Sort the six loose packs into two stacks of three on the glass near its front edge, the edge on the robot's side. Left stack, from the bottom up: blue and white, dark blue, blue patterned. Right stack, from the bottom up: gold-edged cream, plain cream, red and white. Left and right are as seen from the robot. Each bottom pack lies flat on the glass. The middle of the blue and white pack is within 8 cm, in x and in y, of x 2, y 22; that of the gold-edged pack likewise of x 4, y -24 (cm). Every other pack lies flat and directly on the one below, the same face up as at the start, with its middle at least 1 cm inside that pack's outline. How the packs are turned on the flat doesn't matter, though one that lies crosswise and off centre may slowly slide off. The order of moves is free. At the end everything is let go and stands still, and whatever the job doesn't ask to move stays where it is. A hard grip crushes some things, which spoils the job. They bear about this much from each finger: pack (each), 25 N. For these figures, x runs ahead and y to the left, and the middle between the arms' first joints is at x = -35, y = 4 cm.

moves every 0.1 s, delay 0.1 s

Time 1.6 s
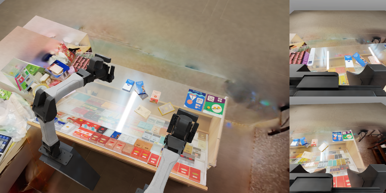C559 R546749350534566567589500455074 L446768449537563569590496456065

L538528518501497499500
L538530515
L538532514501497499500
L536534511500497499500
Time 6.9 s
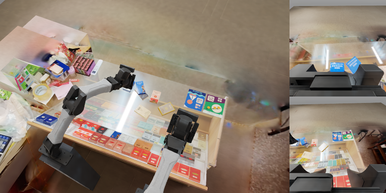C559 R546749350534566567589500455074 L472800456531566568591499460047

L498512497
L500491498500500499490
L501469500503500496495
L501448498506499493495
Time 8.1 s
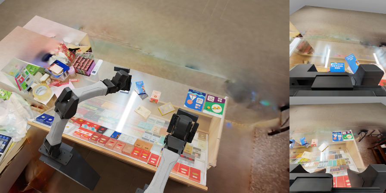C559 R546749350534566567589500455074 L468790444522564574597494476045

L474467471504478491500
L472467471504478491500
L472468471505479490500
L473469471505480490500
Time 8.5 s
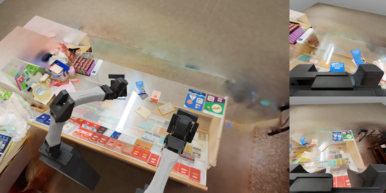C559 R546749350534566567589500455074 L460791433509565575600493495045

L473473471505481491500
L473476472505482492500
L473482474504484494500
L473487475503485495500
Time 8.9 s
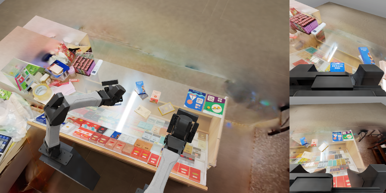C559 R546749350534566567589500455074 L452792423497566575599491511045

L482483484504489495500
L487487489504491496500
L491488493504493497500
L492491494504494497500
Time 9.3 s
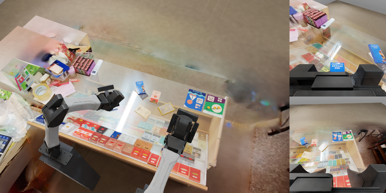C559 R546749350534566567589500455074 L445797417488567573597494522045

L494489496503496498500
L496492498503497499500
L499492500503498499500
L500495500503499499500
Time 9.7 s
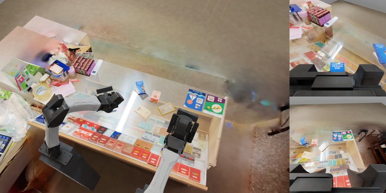C559 R546749350534566567589500455074 L443798415485568572597495525045

L500497500502500500500
L500496500
L501494501503500499500
L500495500502500500500
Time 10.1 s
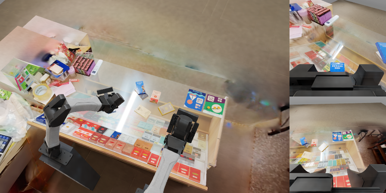C559 R546749350534566567589500455074 L442800415483568571597497526045

L500498500
L500498500
L501497500
L501497500
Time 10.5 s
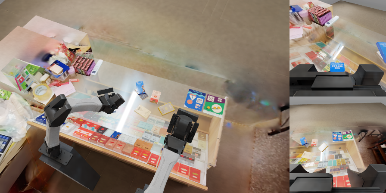C559 R546749350534566567589500455074 L442801415482567572597498526045

L501497500
L501497500
L501497500
L501497500
L501497500
L501497500
L501497500
L501498499
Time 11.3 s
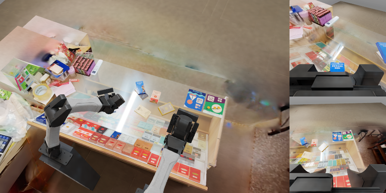C559 R546749350534566567589500455074 L442801415482566573597498526045

L501498499
L501498499
L501498499
L501498499
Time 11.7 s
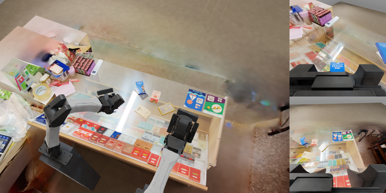C559 R546749350534566567589500455074 L442801415482566573597497526045

L501501499499500500500
L500503498498500501500
L500503498498500501528
L500503499498500501528
L499503499498500501520
L499501500
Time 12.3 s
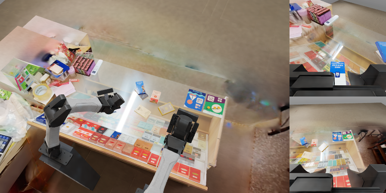C559 R546749350534566567589500455074 L443801414484568572597497525074

L498501501
L498500502
L498500502
L499499502
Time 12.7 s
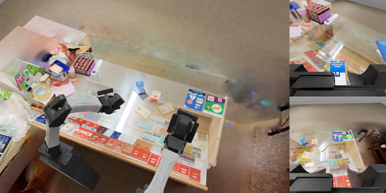C559 R546749350534566567589500455074 L442802414484569571597497525073

R504503511500502500500 L502484504504499498500
R508506521500503501500 L505468507507499494500
R510507525500504501500 L507461508508499492500
R511510531500505501500 L510449500507499491500
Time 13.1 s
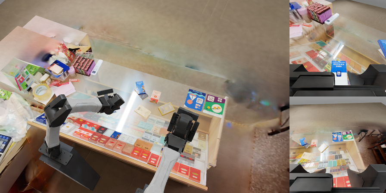C559 R547750354534567566589500454074 L442801414483568571597498525073

R511511534501507501500 L513443492506500491500
R510508530502506500500 L512450490505500493500
R511509533502508501500 L510460480501500497500
R511511536502509501500 L506470473497499501500
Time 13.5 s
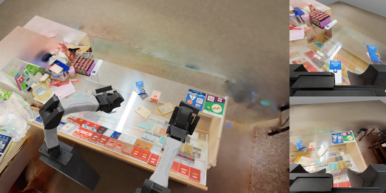C559 R549754363536567565587501451074 L446789411488567573596491525073

R511513543502511501500 L503476466494499504500
R509517545502512501500 L501479463493499506500
R507520544501513502500 L498486464493499506500
R505520543502514502500 L495491468493498507500
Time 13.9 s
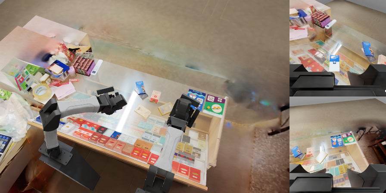C559 R551759376540568562582502444074 L449782401486570570597495525073

R503521542502515502500 L494497478494498506500
R501522541502516501500 L495499487496498504500
R498524539502517502500 L497499494
R495526538502517502500 L500498497
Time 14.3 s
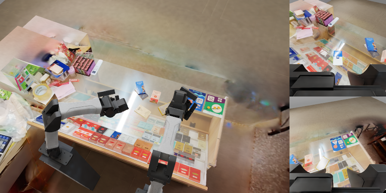C559 R551765390547567557575504434074 L446782396480572567596503527073

R492528535502518502500 L503498498
R490530534502518502500 L505498499
R486532530501519502500 L505498499
R484535526500520502500 L505498499
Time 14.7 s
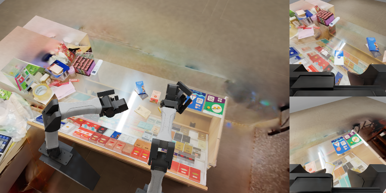C559 R547771402553566553565508425074 L446781396480572566596502527073

R481538520499520503500 L503499499
R480539514498519503500 L502500499
R487533505497515502500
R490532500496514501500
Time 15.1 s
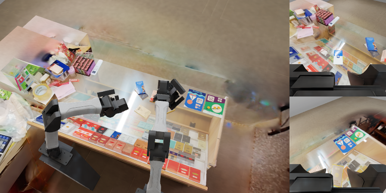C559 R540778410558566547555511417074 L447781395480572566596502527073

R492530497496512500500
R492530499496511500500
R492530498495509500500
R494529496494507500500
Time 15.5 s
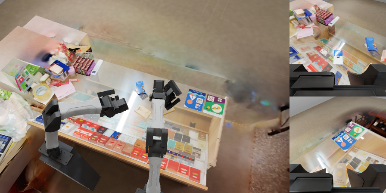C559 R537784412562567541546512412074 L447781395480573566596502527073

R497526494494505500500
R500524492494504500500
R501523493494503499500
R501523494494502499500
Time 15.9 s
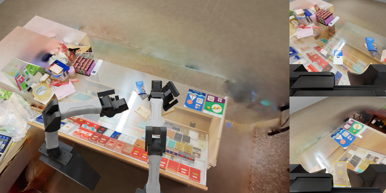C559 R536788412563568538543510410074 L447781395480573566596502527073

R501524494494502499500
R500523494494502499500
R500520495495502499500
R500517495495502499500
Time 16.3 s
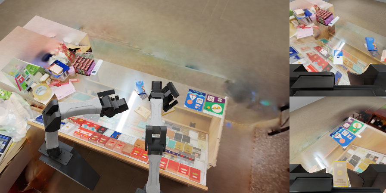C559 R536791412563569536542509410074 L447781395480573566596502527073

R500515495496501499500
R500514495496501499500
R500514495496501499500
R500514495496501499500
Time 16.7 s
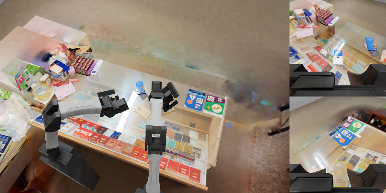C559 R536791411563569535542508410074 L447781395481573566596501527073

R499514495496501499500
R499512496496501500500
R499507497
R499502498
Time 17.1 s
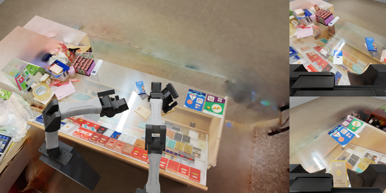C559 R536795410564570533541505409074 L447781395481573566596501527073

R500496501
R501493503
R501494503
R500496502
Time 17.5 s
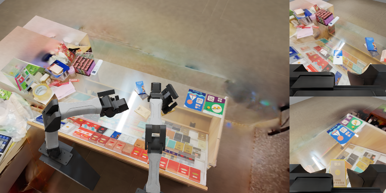C559 R536795410564570532541504409074 L447781395481573566596501527073

R500498501
R500498501
R500498501
R500498501
R500498501
R500503499
R499509498499500500500
R499516496497500500500
R499523494495500500500
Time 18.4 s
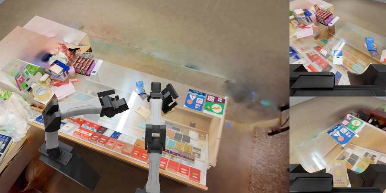C559 R536795410564570532541504409074 L447781395481573566596501527073

R499527493494499500500
R499532493493499500500
R499530493493499500500
R499526493494499500500
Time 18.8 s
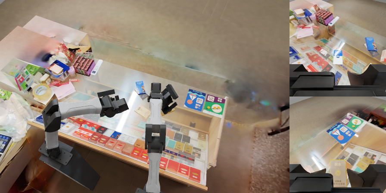C559 R536798410564571531541503409074 L447781395481573566596501527073

R499520494495499500500
R499516495496499500500
R499515495496499500495
R499515495496499500495
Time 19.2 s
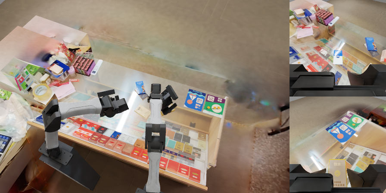C559 R536800410564571529541501409073 L447781395481573566596501527073

R499515495496499500490
R499515495496499500490
R499514495497500500495
R499513495497499501500
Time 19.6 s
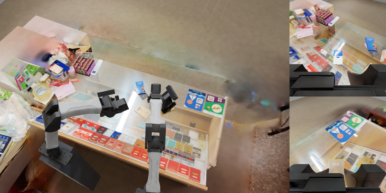C559 R536801410564571529540501409055 L447781395481573566596501527073

R498512496497499501496
R497512495497499502494
R497512493496499502500
R497511492495499502500
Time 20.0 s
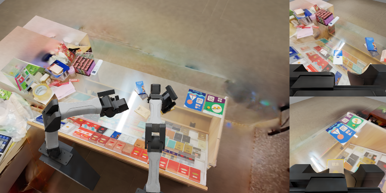C559 R536801410566569530540501408052 L447781395481573566596501527073

R497511493495499503500
R497511493495499503500
R497511493496499503500
R497489496500499503495
R497467500505499502495
R502447499509495501490
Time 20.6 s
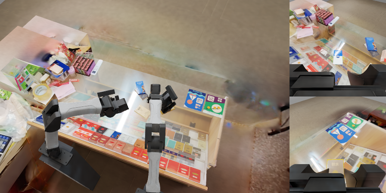C559 R536801410566569530540502408050 L447781395481573566596501527073

R507428499512491500492
R507430503512492500494
R514431507515486498500
R521440505514481496500
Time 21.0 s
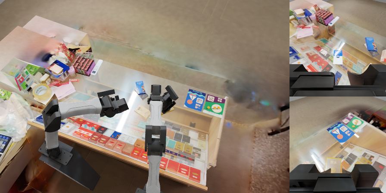C559 R536793407561570536548503413039 L447781395481573566596501527073

R524453494511476494500
R525456493511474493500
R520456492513472492500
R514453492514470491500
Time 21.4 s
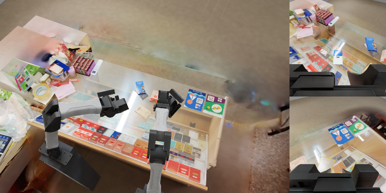C559 R541794398553572545564501423039 L447781395481573566596501527073

R509451489515470491500
R506451487516470491500
R503454485516472491500
R500459482515473491500
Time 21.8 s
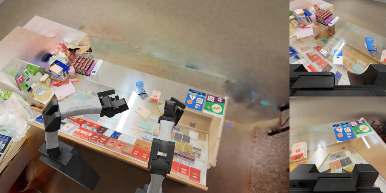C559 R543794385538570560584500446039 L447781395481572566596501527073

R497466483513476492500
R495472483511478493500
R499470496511484494500
R500477501509489495500
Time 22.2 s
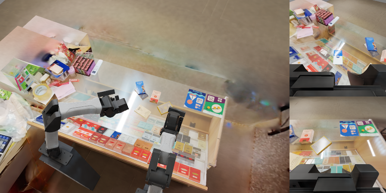C559 R540796374525570567594500465039 L447781395481572566596501527073

R502481505509492496500
R503485503507494496500
R505482503507496497500
R507481508507498497500
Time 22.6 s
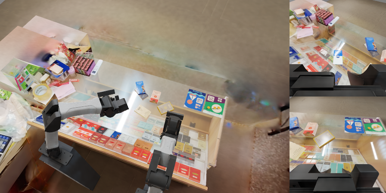C559 R538800371520571567596500472039 L447781395481572566596501527073

R508482511507499497500
R508485511506500497500
R508488509505501497500
R508490508504501498500
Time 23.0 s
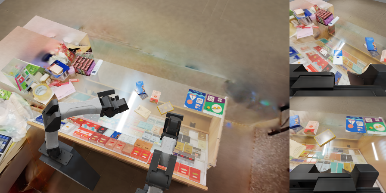C559 R538801371518572567597500474039 L447781395481572566596501527073

R508488508504501498500
R508488509504501497500
R508488509504501497500
R508487509505501497500
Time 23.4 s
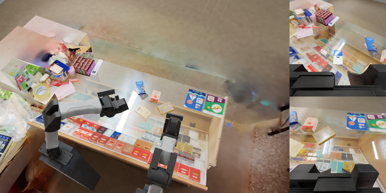C559 R538803370517573566597500475039 L447781395481572566596501527073

R508486509505502497500
R508486509505502497500
R508486509505502497500
R508486509505502498500
R508486509505502497500
R508486509505502498500
R507486508504501498500
R506488507504501498500
